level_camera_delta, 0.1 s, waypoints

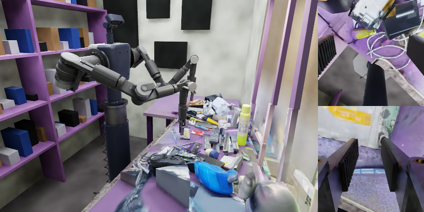R 151 622 1192, 0 100 2, 10 2 -99, 27. L 247 513 1570, -8 100 3, 37 5 -93, 74. Camera 664, 0 34 94, 100 0 0

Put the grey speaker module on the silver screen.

R495500510502479499503 L501499500500500500500
